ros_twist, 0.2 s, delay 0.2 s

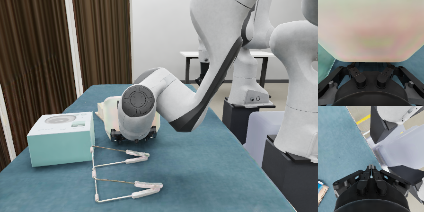R 219 -68 93, -10 -9 -99, -87 49 4, 2. L 538 200 14, 12 -76 -64, -99 -16 1, 81. Camera 467 909 360, -2 -95 -31, -100 2 0

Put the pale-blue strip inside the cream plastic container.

right_twist: {linear: {x: 0.004, y: -0.001, z: -0.002}, angular: {x: -0.01, y: -0.02, z: 0.00}}
right_gripper: {position: 0.000}
left_twist: {linear: {x: 0.000, y: 0.000, z: 0.000}, angular: {x: 0.00, y: 0.00, z: 0.00}}
left_gripper: {position: 0.081}
